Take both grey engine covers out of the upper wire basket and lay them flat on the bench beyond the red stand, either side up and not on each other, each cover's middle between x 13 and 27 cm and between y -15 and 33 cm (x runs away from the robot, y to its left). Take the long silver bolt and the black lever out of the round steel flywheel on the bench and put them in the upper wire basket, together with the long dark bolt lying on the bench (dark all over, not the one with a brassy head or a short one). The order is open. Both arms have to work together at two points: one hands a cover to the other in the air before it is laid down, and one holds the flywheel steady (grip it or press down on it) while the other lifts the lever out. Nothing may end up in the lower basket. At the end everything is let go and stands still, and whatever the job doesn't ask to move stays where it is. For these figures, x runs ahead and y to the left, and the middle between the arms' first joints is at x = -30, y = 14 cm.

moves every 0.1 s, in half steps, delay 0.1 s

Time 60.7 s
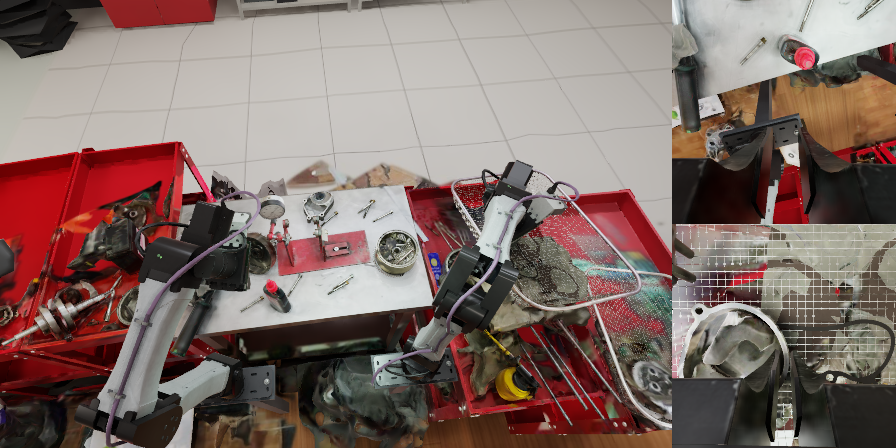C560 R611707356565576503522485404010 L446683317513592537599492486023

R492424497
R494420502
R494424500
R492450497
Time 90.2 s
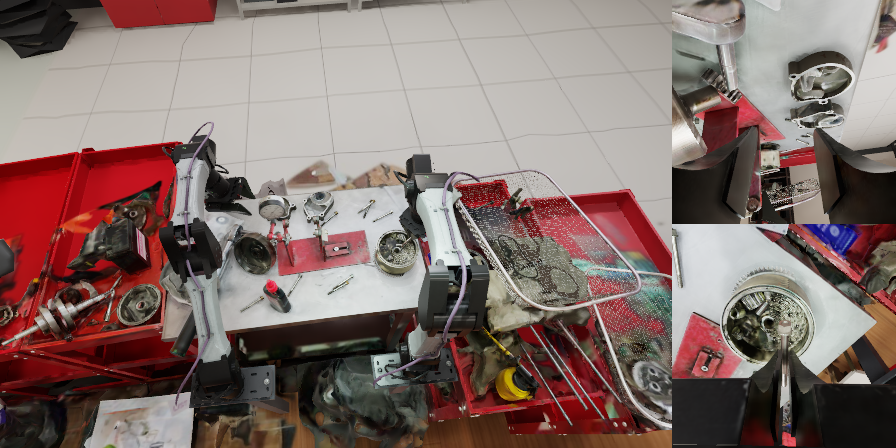C560 R548708363523595521566501425006 L430719392524597507512490599050

R557440490496486498495
R555444490496484500495
R555446492496482502495
R555448494496482502495
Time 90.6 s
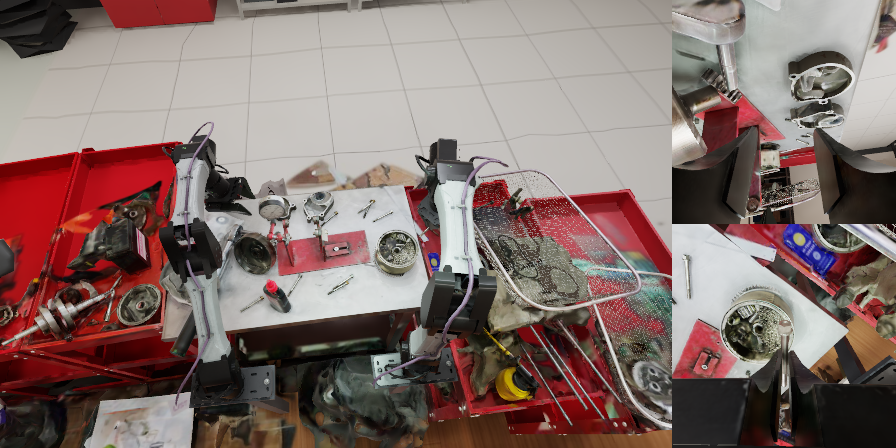C560 R558695363525593526568502427006 L430719392524597507512490599050

R556456498494480502495
R558466500492480501495
R562478504488478503495
R566482506488478503495
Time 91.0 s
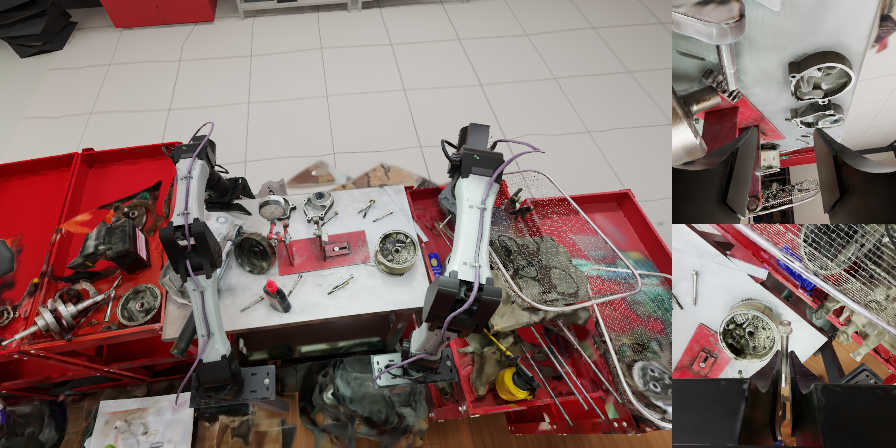C560 R568683363527591531572503430006 L430719392524597507512490599050

R570488509490478503495
R573492511490476503495
R575502511488476503495
R579510515488474501495
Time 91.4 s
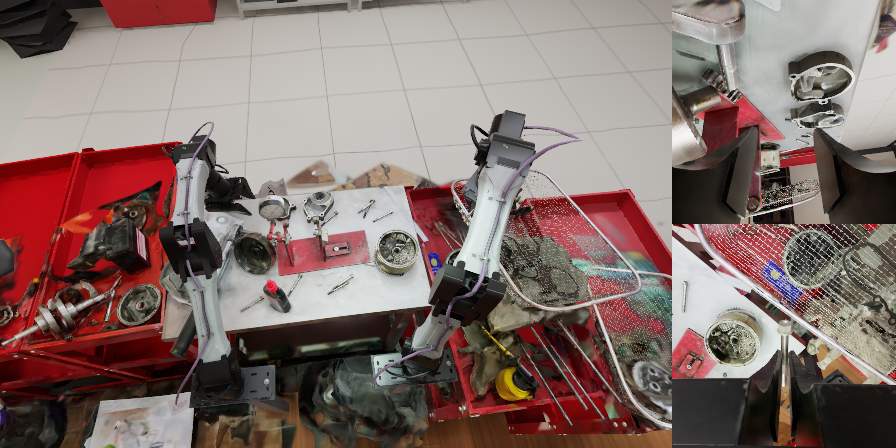C560 R580676364527591532575500434006 L430719392524597507512490599050

R581524513488474501495
R583532513488474501495
R585540514486474501495
R585546516488474501495
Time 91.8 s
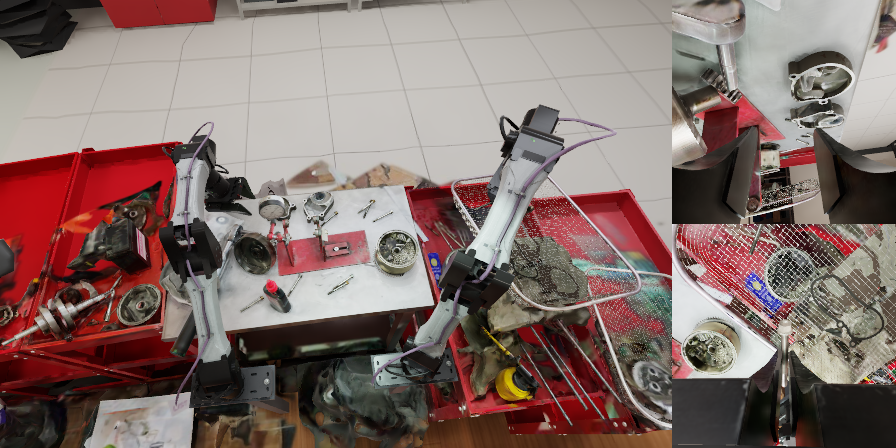C560 R593675365528591531580495440006 L430719392524597507512490599050

R581558511484472505495
R578568505484470507495
R555582494479470513495
R531594482477470519495
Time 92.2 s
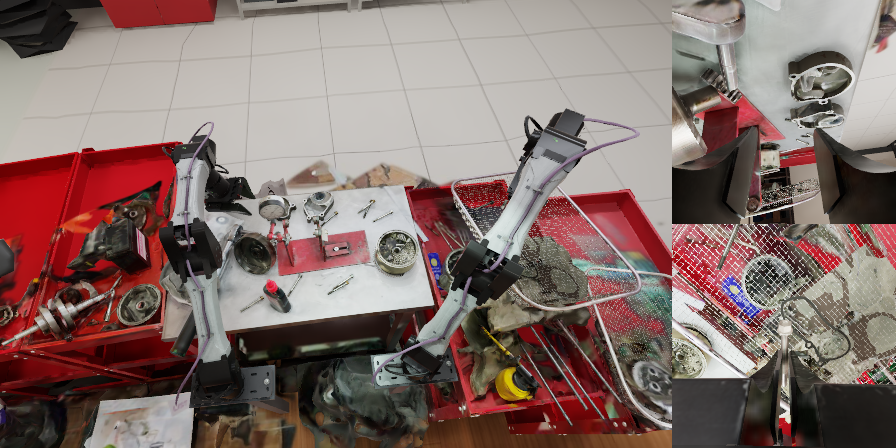C560 R605680365527592527585491448006 L430719392524597507512490599050

R507606480477472521495
R499614482481476521495
R501604492489482515495
R506582500501488508495
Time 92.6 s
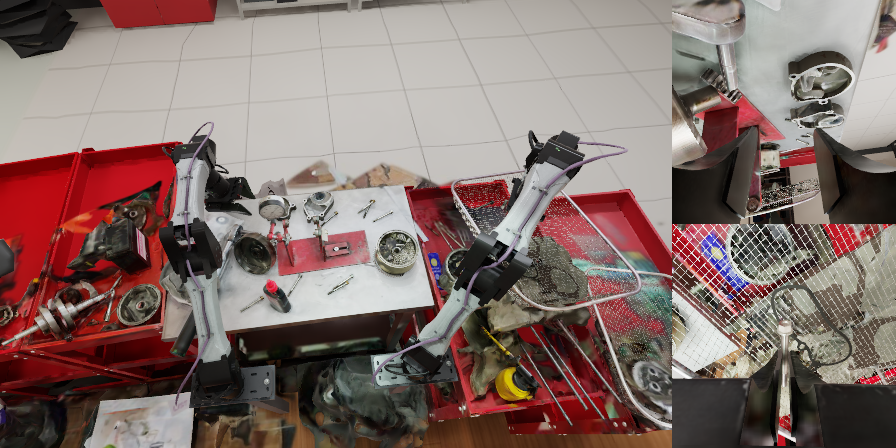C560 R605696358513598512591493459006 L430719392524597507512490599050

R513554511510492501495
R515542513514494499495
R517534515514496499495
R515534513512496501495
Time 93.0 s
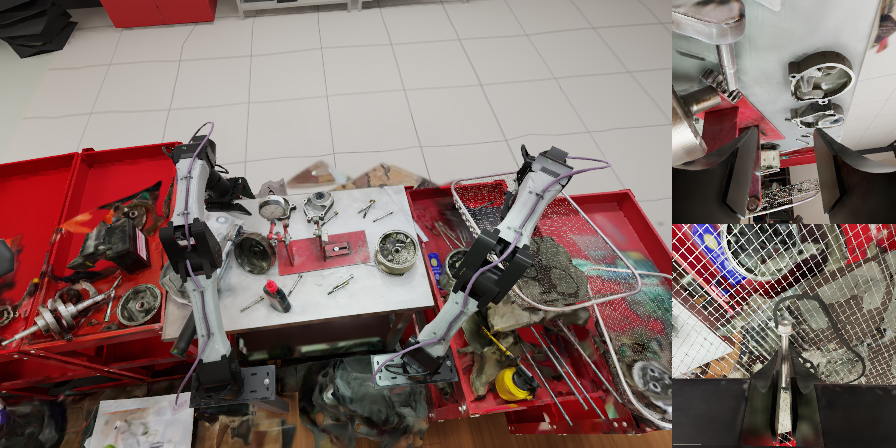C560 R604704357511599510593493463006 L430719392524597507512490599050

R513524513512496501495
R511518511510498503495
R509512509510498503495
R507510509510498503495
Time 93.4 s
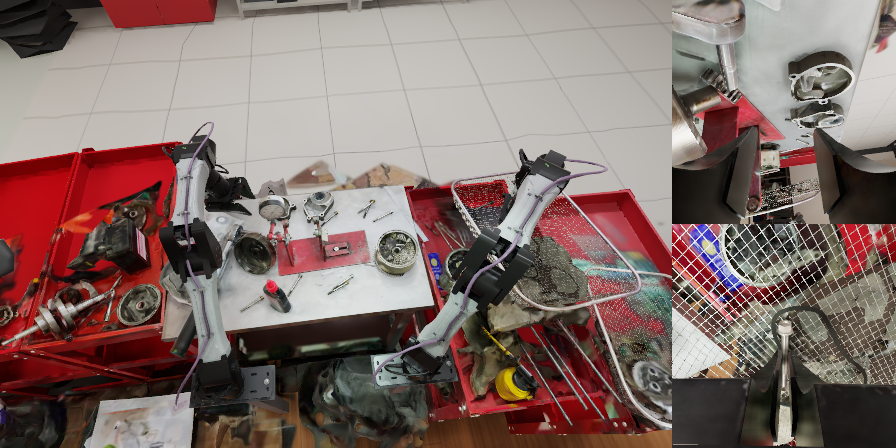C560 R605707358512599511593493463006 L430719392524597507512490599050

R508510507508498503495
R508510507508498503495
R506508504506498502515
R504506504504498502515
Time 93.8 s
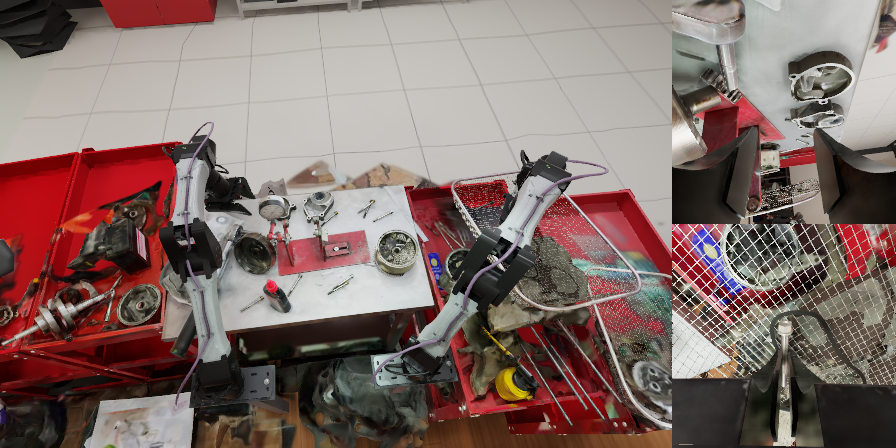C560 R605708358511599513593495463006 L430719392524597507512490599050

R500502504504498500512
hold
hold
hold
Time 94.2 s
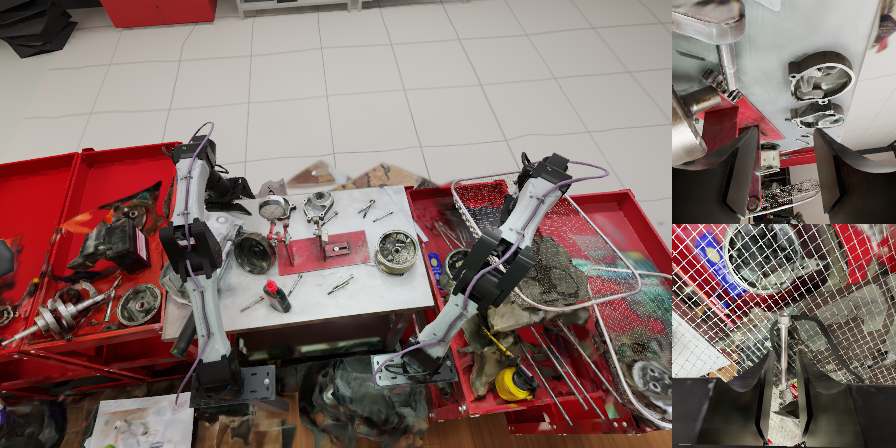C560 R606708359510598515593496464019 L430719392524597507512490599050

R500478498500500500510
R498454496500500498510
R498428496502500498518
R495412492502500498513
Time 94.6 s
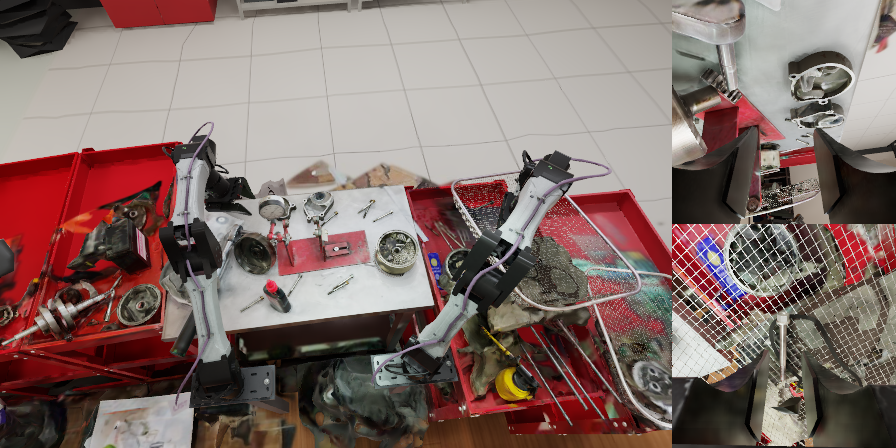C560 R606705360512598518593495464031 L430719392524597507512490599050

R489420483498500502516
R483438477492502505509
R482472475487502509505
R485502479485502511500
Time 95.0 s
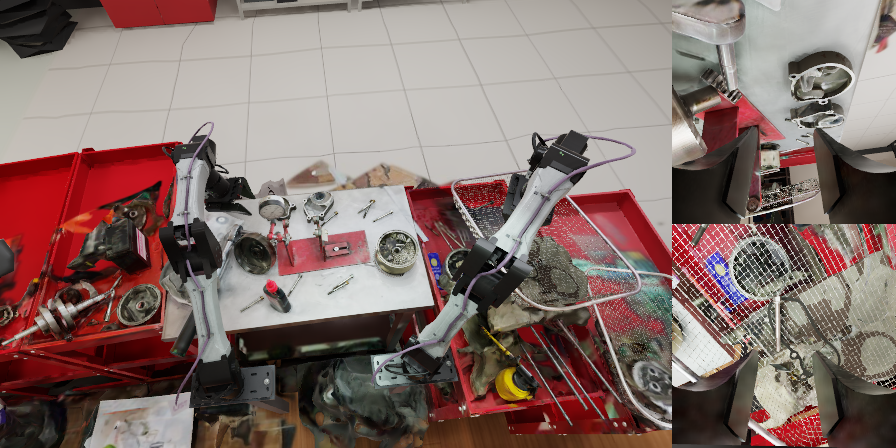C560 R607688361518595526593492464049 L430719392524597507512490599050

R487528481481502513500
R493528488483502511500
R495528492485502511500
R496528494487502509500
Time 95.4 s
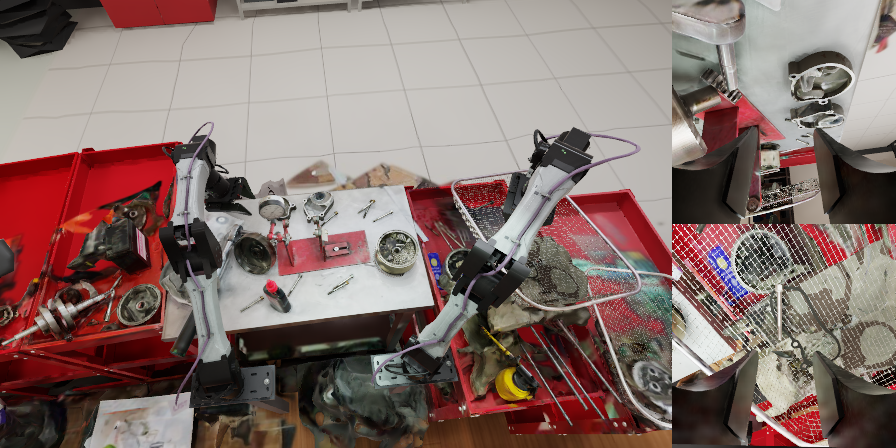C560 R606687359517596524593493464049 L430719392524597507512490599050

R498522494489502507500
R498510496494502504500
R498502496
hold
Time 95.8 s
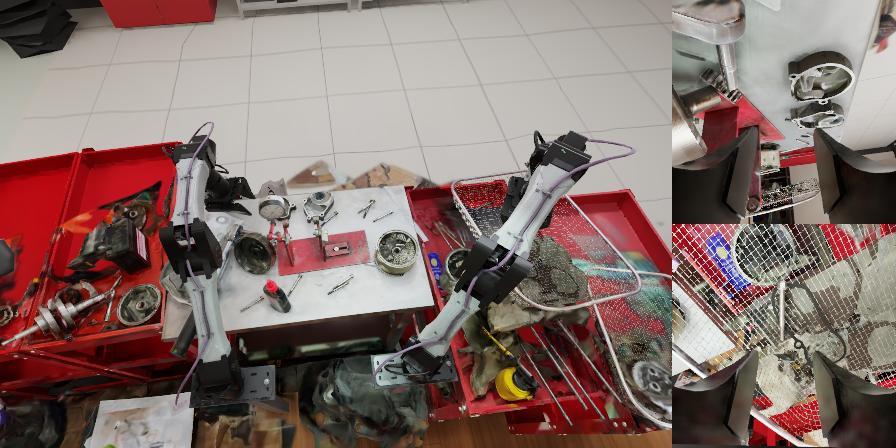C560 R605691358513597519593495464049 L430719392524597507512490599050

hold
hold
hold
hold
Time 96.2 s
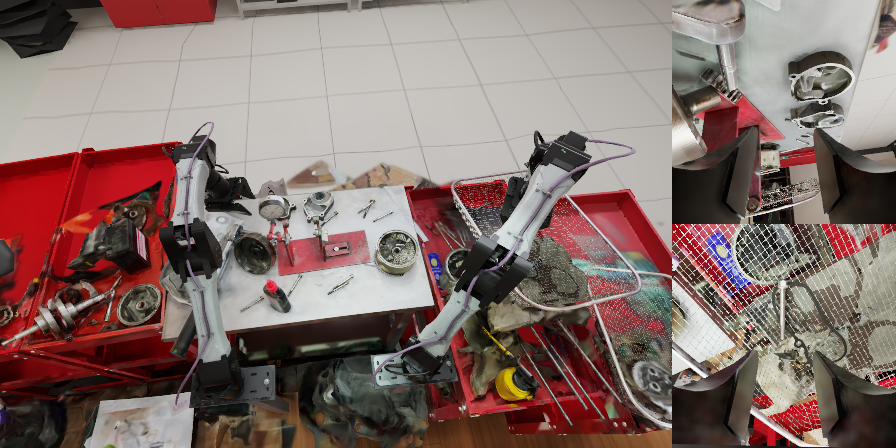C560 R605691358513597519593495464049 L430719392524597507512490599050

hold
hold
hold
hold
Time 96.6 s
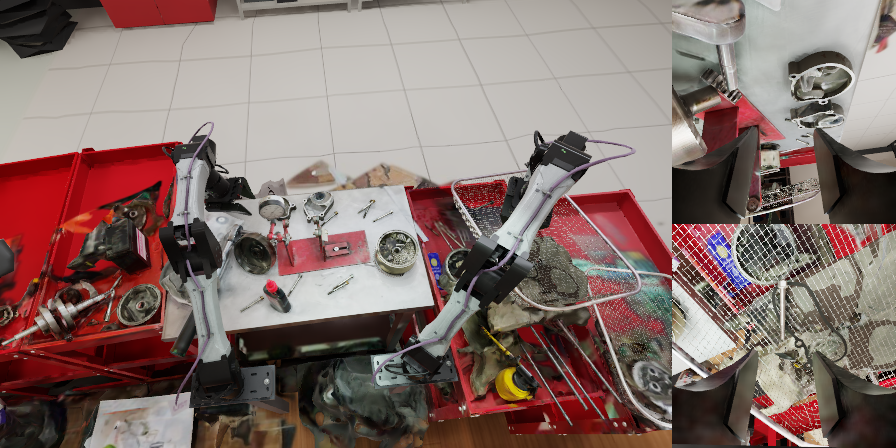C560 R605691358513597519593495464049 L430719392524597507512490599050

hold
hold
hold
hold
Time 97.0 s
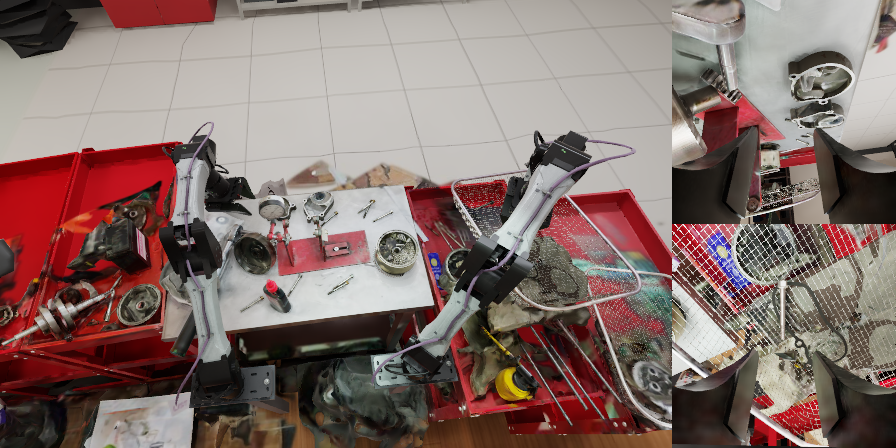C560 R605691358513597519593495463049 L430719392524597507512490599050

done
